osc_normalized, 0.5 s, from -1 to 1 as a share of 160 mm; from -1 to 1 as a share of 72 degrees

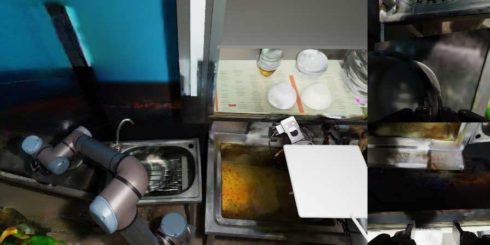R 344 5 554, 81 34 -47, -37 93 5, 59. L 70 944 119, 21 9 -97, -90 -37 -22, 11. Camera -303 106 1340, 55 24 -80, 37 -93 -2

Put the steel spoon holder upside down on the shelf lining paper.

[-0.181, 0.520, -0.602, 0.079, 0.244, 0.039, -0.01, 0.208, -0.798, 0.126, -0.002, 0.074, -0.372, 1.00]
